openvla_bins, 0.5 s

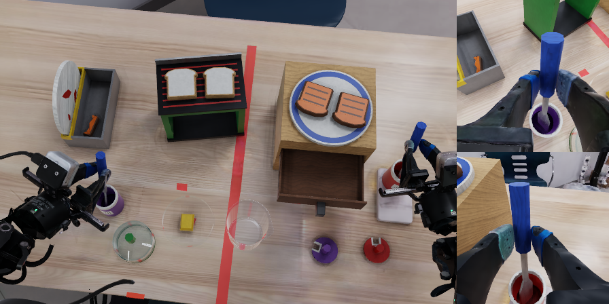R 309 -14 808, -13 -83 54, 99 -11 6, 15. L -209 30 805, 51 -53 68, 83 51 -24, 15. Camera 899, 0 -34 -94

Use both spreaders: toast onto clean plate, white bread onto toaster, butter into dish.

128 128 141 112 129 129 79 130 129 142 114 122 131 77
